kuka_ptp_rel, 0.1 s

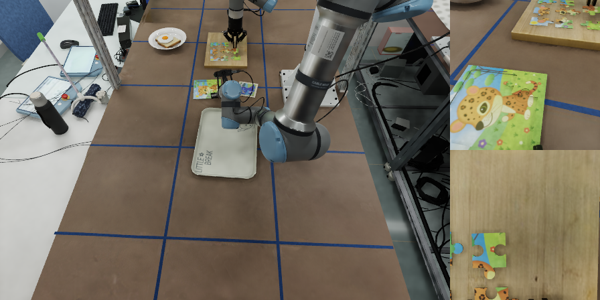R joints 31 -79 109 -80 109 156, 369 -299 52, 0 -1 -100, -100 -3 0, 11. L joints -27 -120 -70 -169 -106 -10, 432 75 19, 18 -68 -72, -97 -25 -1, 0. Camera 375 1115 984, 3 -59 -81, -100 -3 -1

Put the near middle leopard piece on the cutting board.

R: PTP_REL {A1 -0.18, A2 -0.06, A3 -0.55, A4 0.63, A5 -0.10, A6 0.11}
R: GRIP(0.2)
